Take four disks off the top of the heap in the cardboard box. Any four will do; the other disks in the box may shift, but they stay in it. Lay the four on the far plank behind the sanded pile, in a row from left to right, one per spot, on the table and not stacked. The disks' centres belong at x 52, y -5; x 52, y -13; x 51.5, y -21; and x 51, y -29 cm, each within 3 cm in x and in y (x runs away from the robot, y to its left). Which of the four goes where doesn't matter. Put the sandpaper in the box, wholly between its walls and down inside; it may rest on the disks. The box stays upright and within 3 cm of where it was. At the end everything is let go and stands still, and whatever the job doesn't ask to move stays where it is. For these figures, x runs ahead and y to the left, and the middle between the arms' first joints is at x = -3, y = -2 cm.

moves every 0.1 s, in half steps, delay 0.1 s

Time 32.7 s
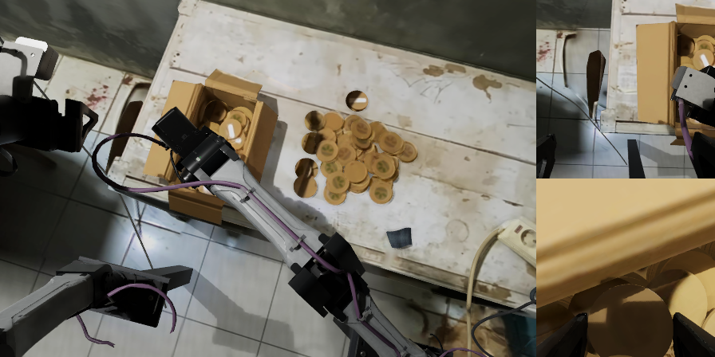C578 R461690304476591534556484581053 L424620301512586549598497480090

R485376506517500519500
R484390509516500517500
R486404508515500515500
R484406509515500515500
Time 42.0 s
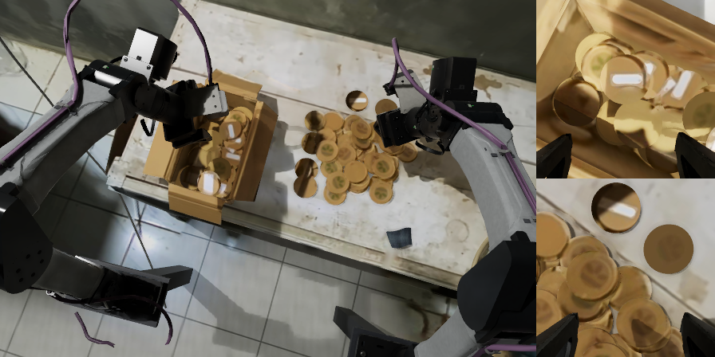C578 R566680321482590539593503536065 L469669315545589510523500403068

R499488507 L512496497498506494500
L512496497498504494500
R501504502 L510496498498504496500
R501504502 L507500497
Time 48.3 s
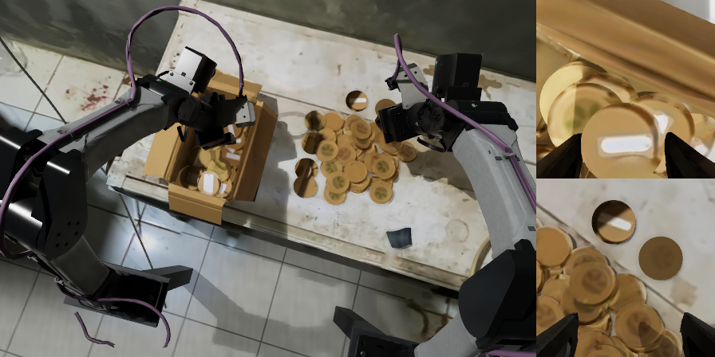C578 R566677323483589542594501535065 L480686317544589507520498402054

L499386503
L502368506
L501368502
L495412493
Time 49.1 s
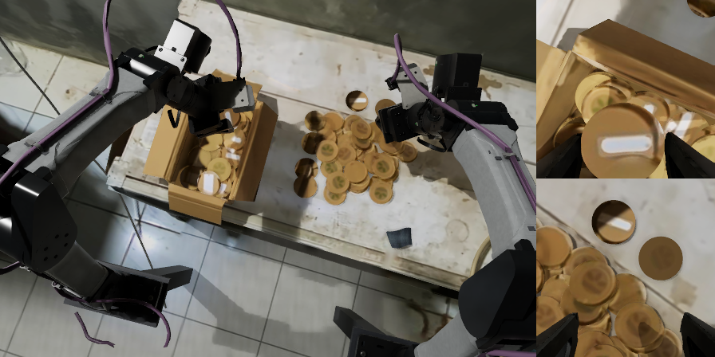C578 R566677323483589542594501535065 L480670318544590507521498402054

L499470498
L501468502
L502472506
L502482506
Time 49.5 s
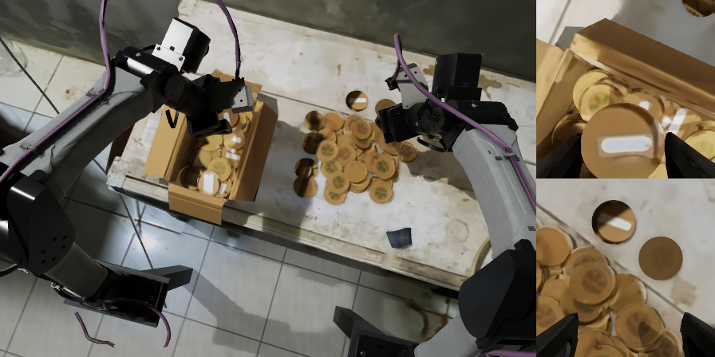C578 R566677323483589542594501535065 L480667317544590507521498402054

L501496502
L499504498
L500504500
hold
L500504500
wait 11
L518500508500496500500
L536498518499494498500
L576494542498482496500
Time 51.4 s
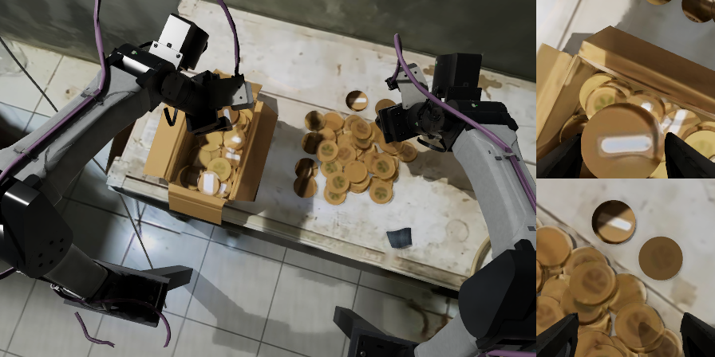C578 R566677323483589542594501535065 L481665318545589508521499402054

L607494559498472494500
L630502572496458491500
L636508576494448492500
L636518582494440490500
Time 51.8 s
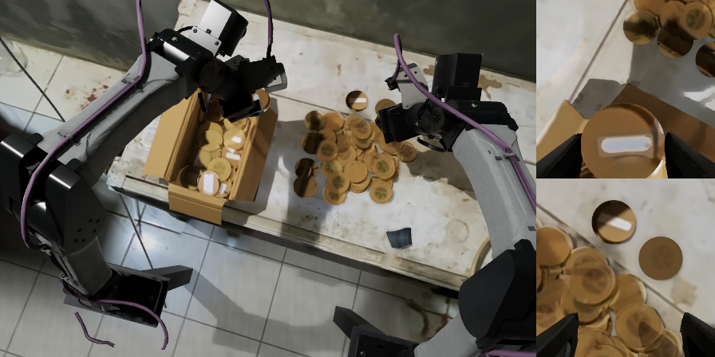C578 R566677323483589542594501535065 L498664326547587513529498404054

L635524585495436489500
L626546580494436490500
L618566576494438490500
L587596559493448494500
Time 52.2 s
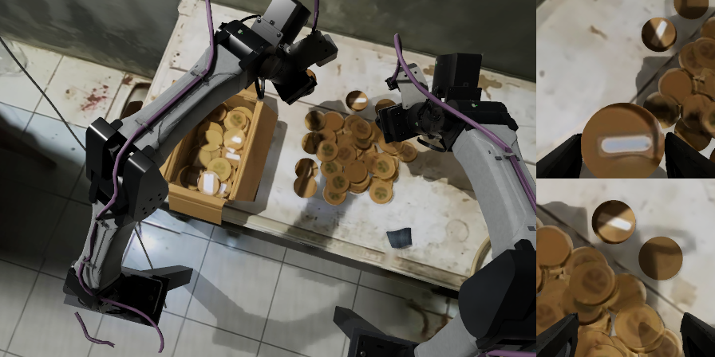C578 R566677323483589542594501535065 L522667339549583525552495415054

L556622542494460496500
L520622522493472503500
L512604523498480501500
L507578521502486499500
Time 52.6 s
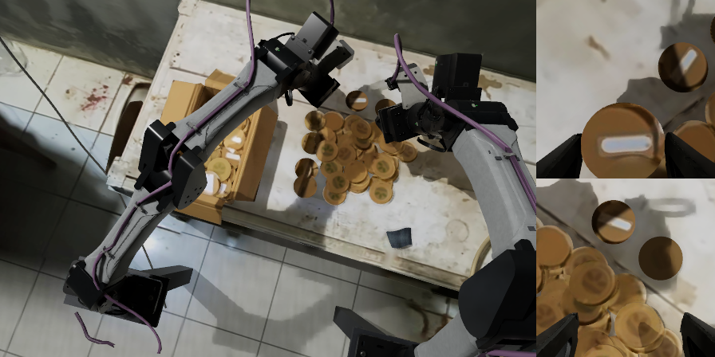C578 R566677323483589542594501535065 L532684344545584529565491424054

L506564515504490498500
L505548513504492500500
L505534511504494500500
L505524511504496500500
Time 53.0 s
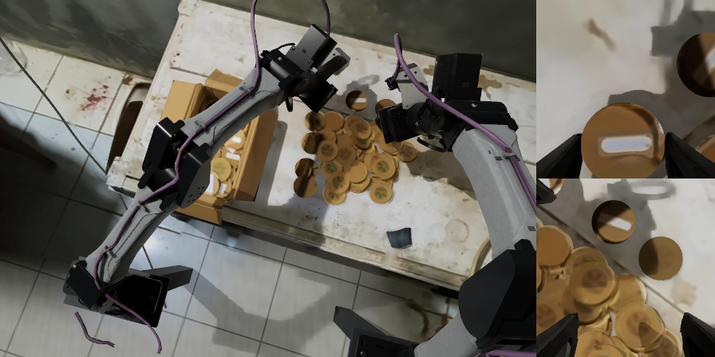C578 R566677323483589542594501535065 L532692345545584530567491426054

L503522507
L500524506503496501514
L500524504501496502512
L499526503501496502507
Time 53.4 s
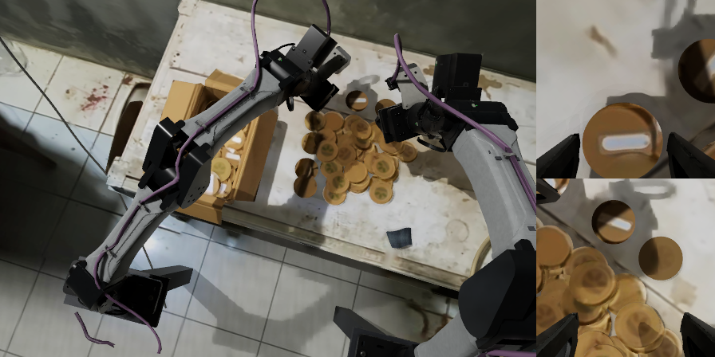C578 R566677323483589542594501535065 L532692345545583531567491426062

L500522504
L499522503
L500518500
L500510500
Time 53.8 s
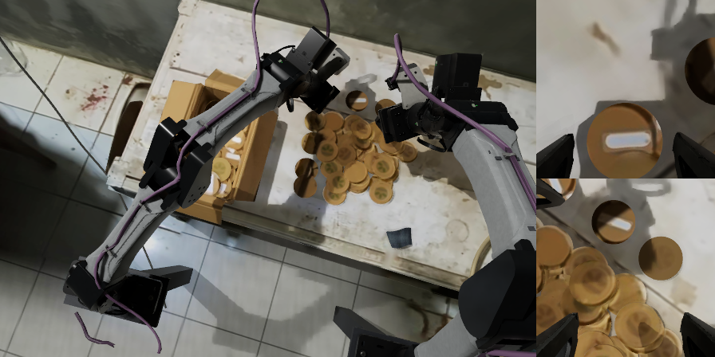C578 R566677323483589542594501535065 L532694346545583532568492427066

hold
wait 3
L500478500
L500458500
L497412499503500497500
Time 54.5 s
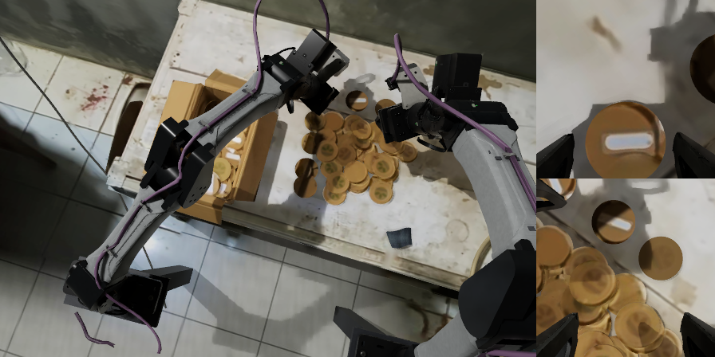C578 R566677323483589542594501535065 L532694346544584532568492427066

L495370498505500496500
L467344483502496499500
L444310476501490502500
L406314461501484502500
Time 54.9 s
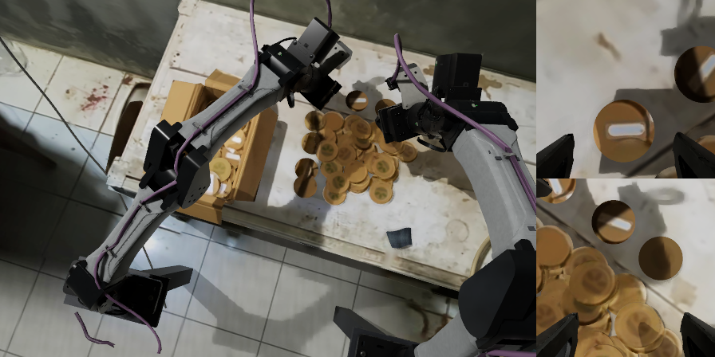C578 R566677323483589542594501535065 L532687346544584532569492428066

L378330451500480500500
R481498497500498500500 L352368442501478502500
R463494494500496500500 L349384459506474498500
R419488488499492503500 L350398467509470496500
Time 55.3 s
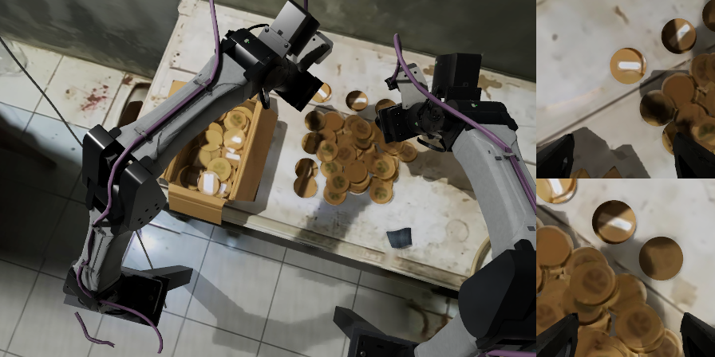C578 R565677323483589542593501536065 L514664334538587532574492433066

R386480480499488503500 L355400465509470496500
R359474474500486504500 L356400460509470496500
R352464473500484504500 L355398454509470496500
R353456475500486506500 L348406448508470499500
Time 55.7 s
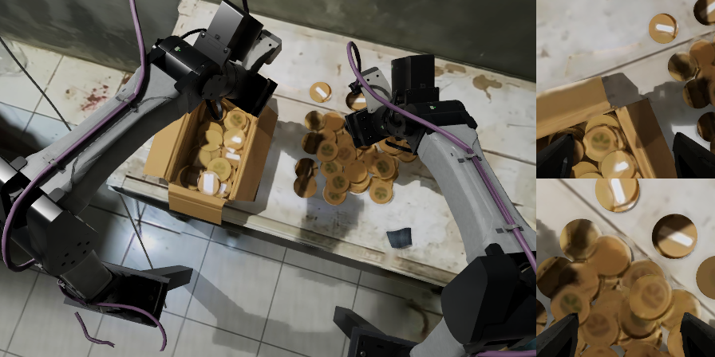C578 R545677320477590538589503545065 L492653327532587538583494445066

R357450479502486506500 L344414444505470502500
R358458481500486506500 L344420437502470504500
R358476477498484505500 L342426434500470504500
R357498473493484505500 L342432427498472505500
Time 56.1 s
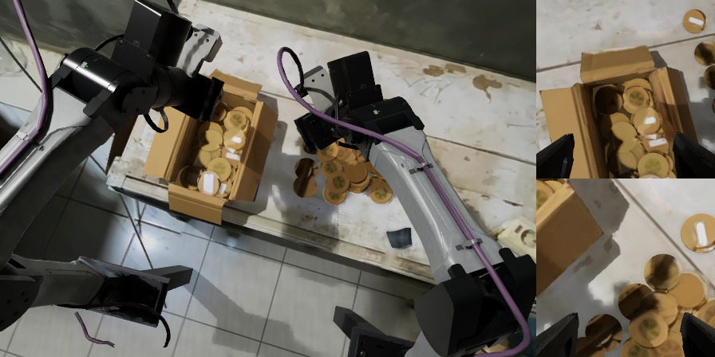C578 R518669317469588537583505556065 L469640320526585546591495458066

R357512469491484504500 L342436423496474506500
R360516470493486503500 L346440421496478506500
R361516473493486503500 L351444419494482507500
R380516476494490502500 L372452421493488505500
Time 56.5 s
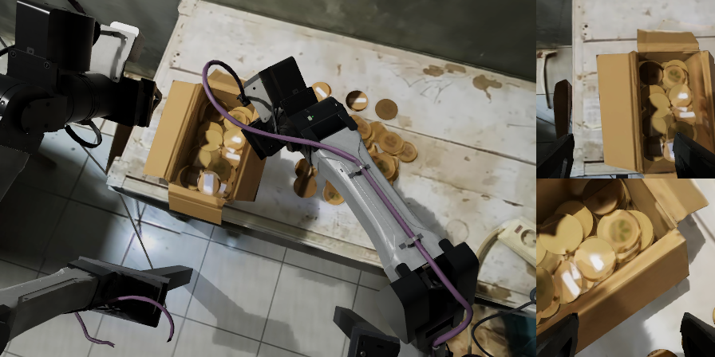C578 R493670312463588531575509566065 L444629312516585551597497475066

R396518480494492502500 L395456425493494503500
R430520482494498500500 L426458438
R450518488496500500500 L447460446499504498500
R476512495 L476470458501508497500
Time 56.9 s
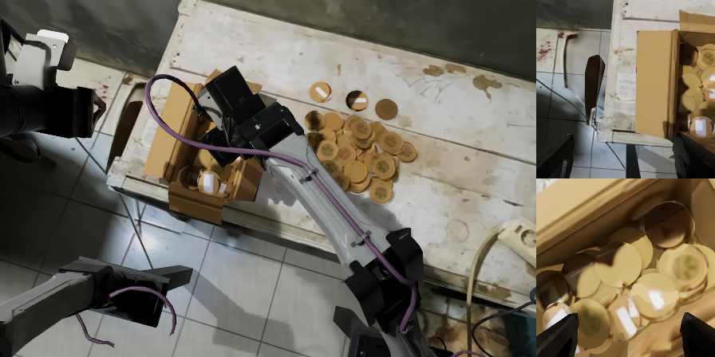C578 R475672309459587527570511571065 L426624305509587549599498484066

R491506499 L494476466501508497500
L504478474503508497500
L504478479504506498500
R501504502 L503478481506506498500
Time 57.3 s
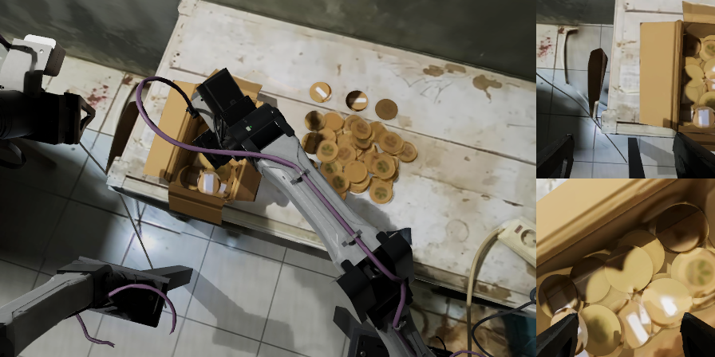C578 R472673308459587526570512570065 L424623303510588547598498482066

R501504502 L501478482506504498500
R501504502 L502480484506504498500
R501504502 L500486489
L500496496
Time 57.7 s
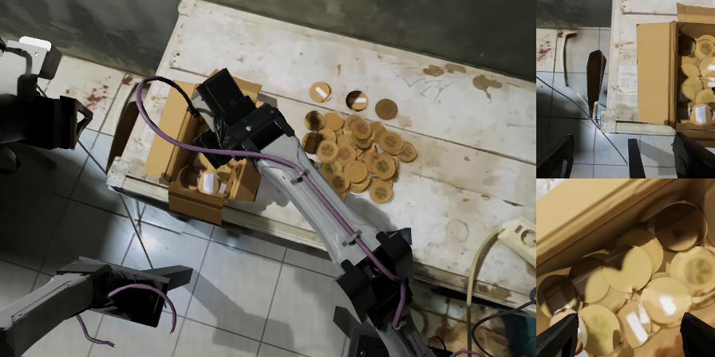C578 R473673308460588526571512570065 L424621301512587549598498480065

hold
L499504503
L499504503
L499504503
L499504503
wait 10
R490518508498498501500
R480534515497496503500
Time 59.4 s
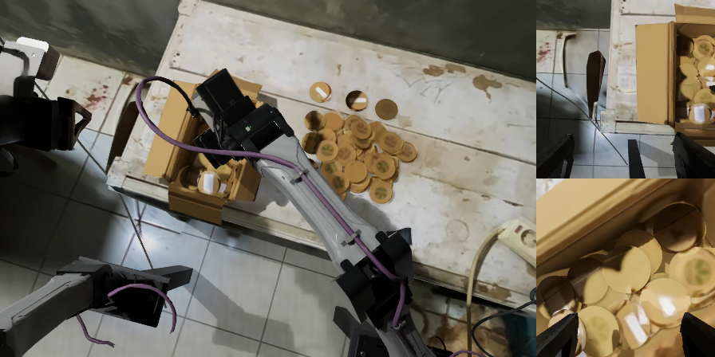C578 R472673309460588527571511569065 L424620301512586549598498480065

R472552520495494504500
R470556517493492505500
R471544514496492506500
R483518507498492505500
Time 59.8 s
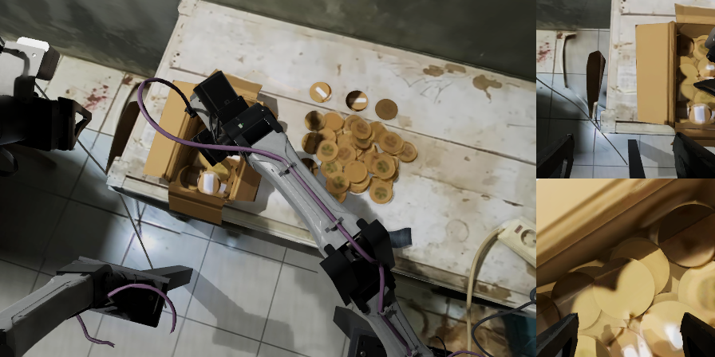C578 R469683312459588524570513570065 L424621301512586549598498480065

R488510503500494504500
R486506504500494504500
R485510506502496506500
R486516504502496504500
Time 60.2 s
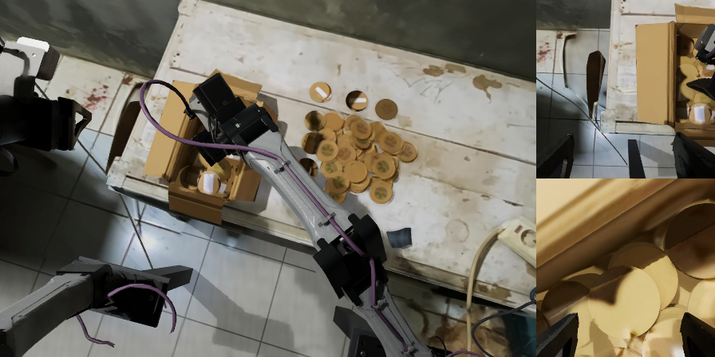C578 R467687313458588523570515570065 L424621301512586549598498480065

R489516500
R489516500
R489520500
R489518500
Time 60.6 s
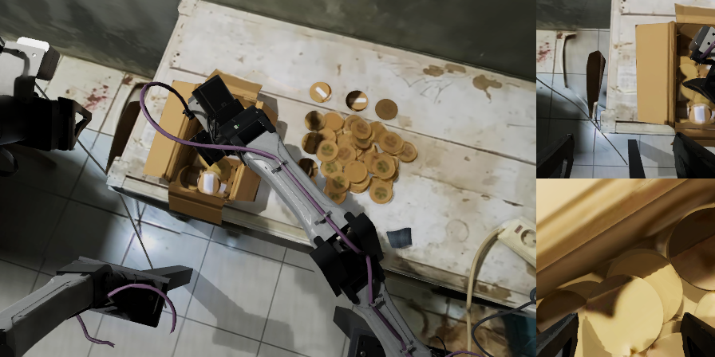C578 R466689313457587523569515571065 L424621301512586549598498480065

R494516500
R497514499
R499510498
R499506498
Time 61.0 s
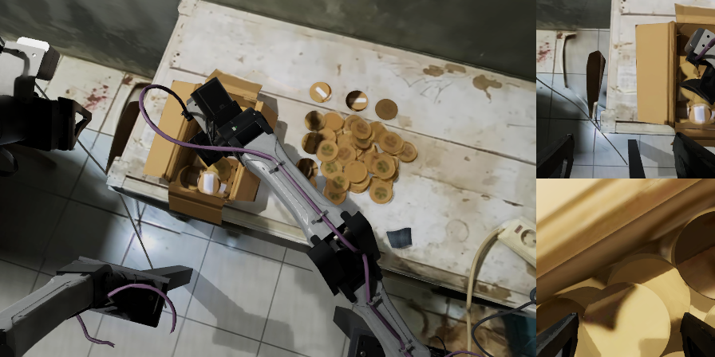C578 R465691314457587524569515571065 L424621301512586549598498480065

R499506498
R499506498
R499506498
R501506497
R500506496
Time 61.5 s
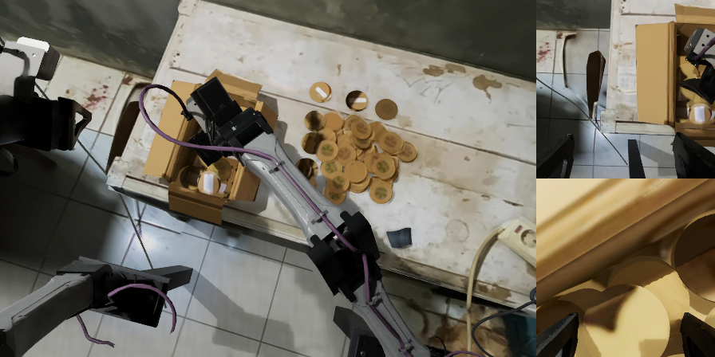C578 R465691314457587524569514571065 L424621301512586549598498480065

R502506495
R500504496
R500506496
R500504496
R501504497
R500504496
R501504497
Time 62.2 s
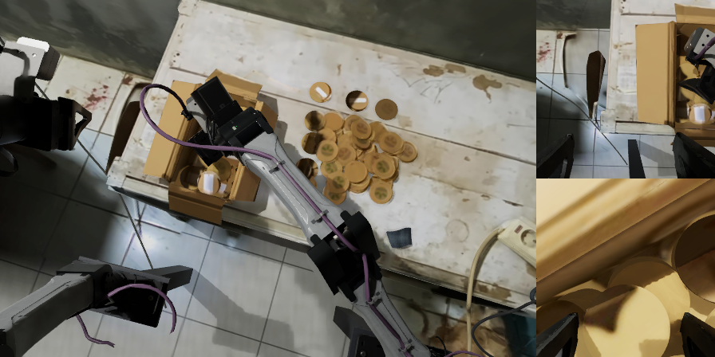C578 R464691314456587524568515571065 L424621301512586549598498480065

R501504497
R501504497
R501504497
R501504497
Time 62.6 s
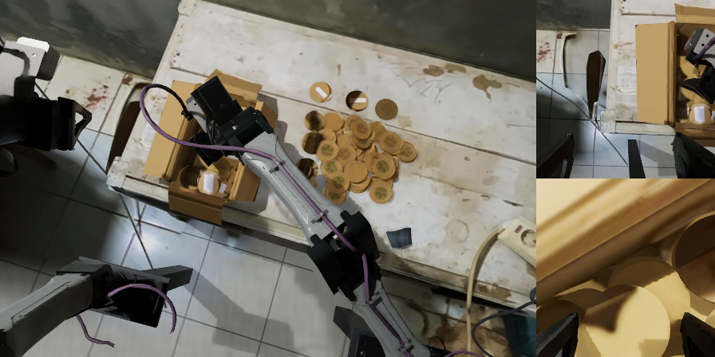C578 R464691314456587523568515572065 L424621301512586549598498480065

R501504497
R501504497
R501504497
R501504497
R501504497
R501504497
R501504497497500499495
R501504497497500499495
R501504497497500499491
R500502494498498501491
R500502494498498501491
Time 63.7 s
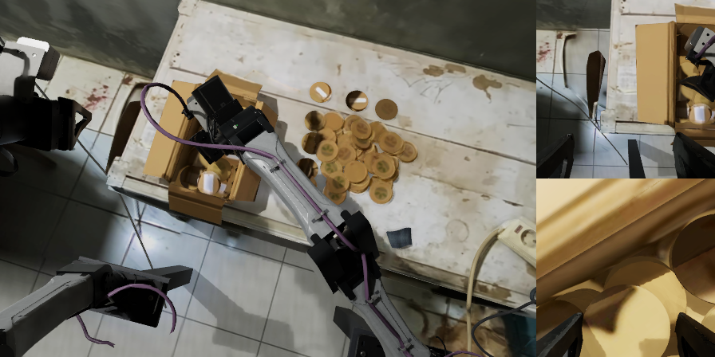C578 R465691314456587523568515571057 L424621301512586549598498480065

R498504494500500500491
R500502494500500500491
R498502494498500501495
R498502494497500499495
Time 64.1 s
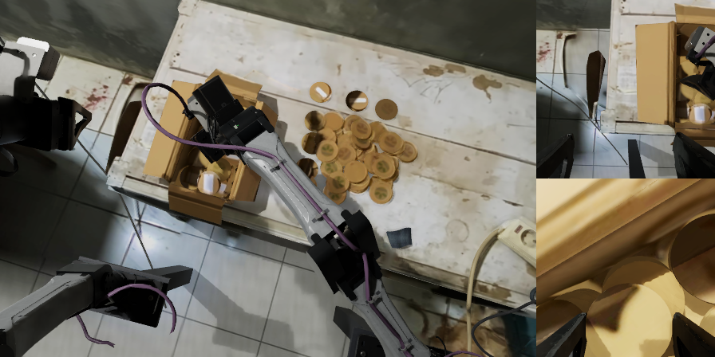C578 R465691315456587524568515571053 L424621301512586549598498480065

R498482494500500500495
R498464494501500502506
R498428494507500506500
R497390497511500511500
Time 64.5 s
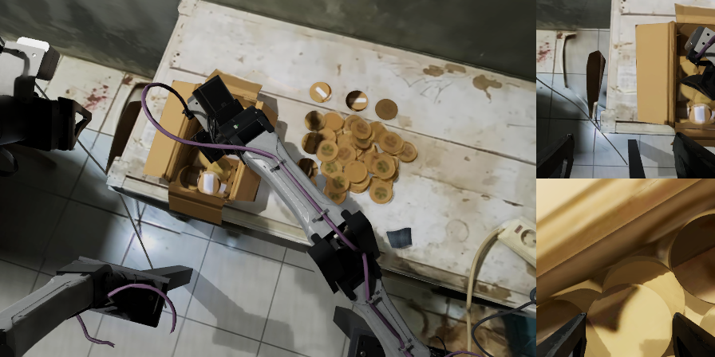C578 R465691314456587523568515571053 L424621301512586549598498480065

R497370499514500514500
R500352504519502514500
R499360518523504514500
R497376525523504514500
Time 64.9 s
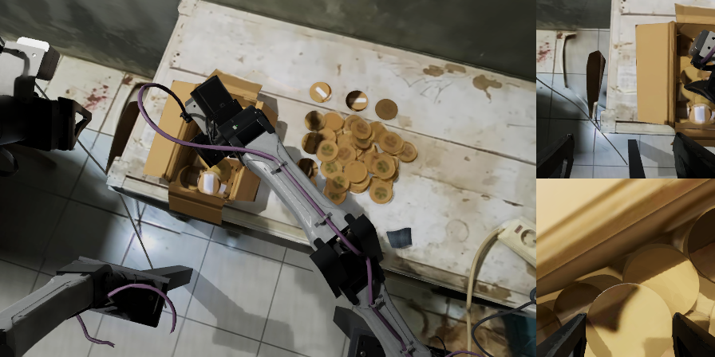C578 R465686311455587520567518572054 L424621301512586549598498480065

R500398526522504510500
R499410524519504509500
R498410527522504510500
R497408529522504512500
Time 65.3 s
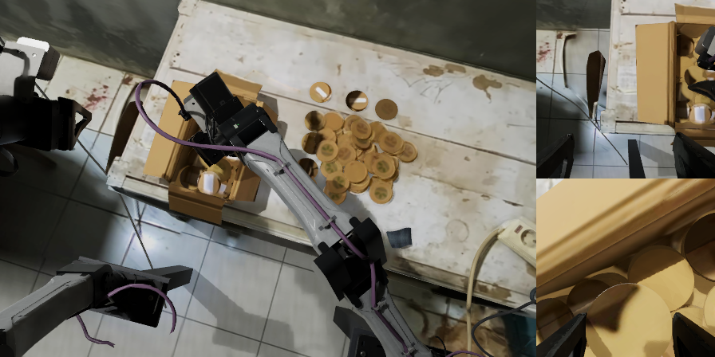C578 R465683310454587520566518572054 L424621301512586549598498480065

R497416529522504510500
R498428527519504509500
R500456520513504505500
R501486513507502501500
